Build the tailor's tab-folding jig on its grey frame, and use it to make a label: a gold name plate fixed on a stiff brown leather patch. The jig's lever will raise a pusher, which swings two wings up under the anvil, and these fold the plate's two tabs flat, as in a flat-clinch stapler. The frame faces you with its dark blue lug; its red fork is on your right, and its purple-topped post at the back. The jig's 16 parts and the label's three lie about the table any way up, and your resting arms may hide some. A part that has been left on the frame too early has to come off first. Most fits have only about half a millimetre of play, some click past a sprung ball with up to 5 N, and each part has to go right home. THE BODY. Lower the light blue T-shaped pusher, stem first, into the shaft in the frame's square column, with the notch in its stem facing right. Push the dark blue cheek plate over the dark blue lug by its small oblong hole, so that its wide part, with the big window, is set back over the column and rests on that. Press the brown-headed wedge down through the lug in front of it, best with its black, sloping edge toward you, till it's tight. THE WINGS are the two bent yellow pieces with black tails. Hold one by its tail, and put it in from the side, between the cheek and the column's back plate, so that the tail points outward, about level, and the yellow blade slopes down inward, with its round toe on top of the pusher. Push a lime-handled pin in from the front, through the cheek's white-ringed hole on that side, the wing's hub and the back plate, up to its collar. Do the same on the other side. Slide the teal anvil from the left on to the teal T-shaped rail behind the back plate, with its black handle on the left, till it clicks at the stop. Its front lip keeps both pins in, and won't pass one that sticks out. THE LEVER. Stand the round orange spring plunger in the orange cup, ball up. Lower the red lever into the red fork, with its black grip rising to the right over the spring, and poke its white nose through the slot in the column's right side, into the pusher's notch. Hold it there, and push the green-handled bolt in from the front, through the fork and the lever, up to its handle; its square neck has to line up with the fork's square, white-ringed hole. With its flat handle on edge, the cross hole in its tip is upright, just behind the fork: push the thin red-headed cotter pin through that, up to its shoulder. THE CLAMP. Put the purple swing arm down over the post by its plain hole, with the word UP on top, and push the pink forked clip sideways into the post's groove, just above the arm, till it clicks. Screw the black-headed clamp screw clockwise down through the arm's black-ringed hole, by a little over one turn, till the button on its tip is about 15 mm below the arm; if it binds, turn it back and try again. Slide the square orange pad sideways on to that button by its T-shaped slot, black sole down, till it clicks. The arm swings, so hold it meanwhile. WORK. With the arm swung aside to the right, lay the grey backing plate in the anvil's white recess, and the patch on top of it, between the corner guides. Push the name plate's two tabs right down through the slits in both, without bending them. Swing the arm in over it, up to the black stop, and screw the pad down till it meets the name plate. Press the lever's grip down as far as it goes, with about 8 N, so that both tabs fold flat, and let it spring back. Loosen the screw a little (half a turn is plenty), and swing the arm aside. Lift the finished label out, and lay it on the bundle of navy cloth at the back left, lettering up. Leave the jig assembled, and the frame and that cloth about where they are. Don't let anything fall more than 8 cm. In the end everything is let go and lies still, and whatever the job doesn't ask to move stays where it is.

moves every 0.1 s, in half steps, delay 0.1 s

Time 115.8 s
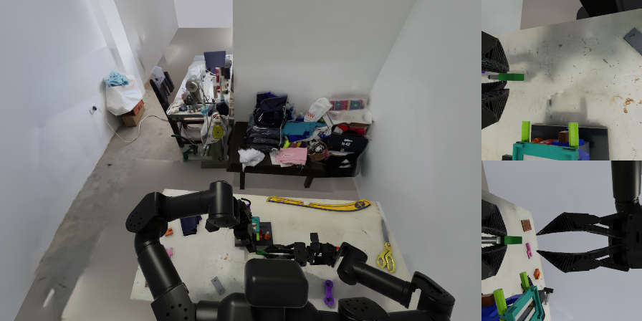C551 R526752333401513505508519598011e647708276 L520744336538591482507517598023e428686335

L516544486e498492499
L511530489e495476496
L497518497
L498506499502500501477
L500502500502500501477e497492497
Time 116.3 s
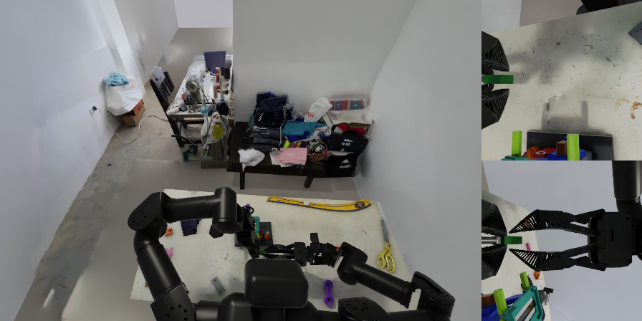C551 R526752333401513505508519598011e647708276 L523752334538591481508517598019e428686335

L501500498500500500485
L500500500500500500490
L500500500500500500490
L500500500500500500490
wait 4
R500500500500500500514
R500500500500500500511
